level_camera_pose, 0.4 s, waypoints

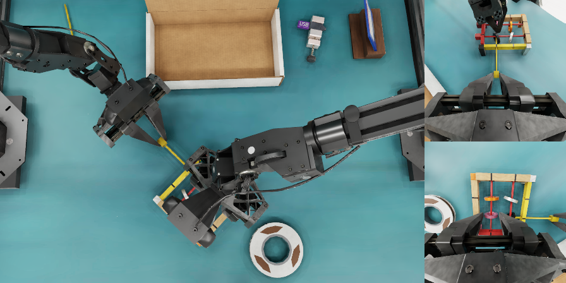R 6 724 48, -19 96 -20, -73 0 68, 36. L -106 728 163, 55 65 -53, -70 0 -72, 11. Camera 766, 0 98 21, 100 0 0
R502681262481596480427500568036 L473682291555565447430500428011

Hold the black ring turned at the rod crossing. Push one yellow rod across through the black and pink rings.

R502682262482596480426501568034 L473682291555565447430500428000
